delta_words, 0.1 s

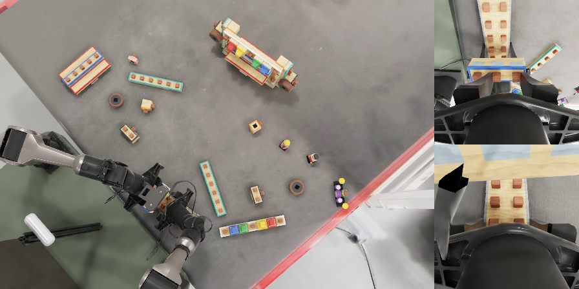R -171 1471 10, -52 76 40, 61 0 79, 63. L -188 1335 41, 37 91 -19, 60 -8 80, 45. Camera 1498, 0 99 14, 100 0 0

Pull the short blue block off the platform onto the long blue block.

R right 2 down 9 near 6 tipnear 1 tipright 1 close 13 L down 1 tipaway 0 close 14
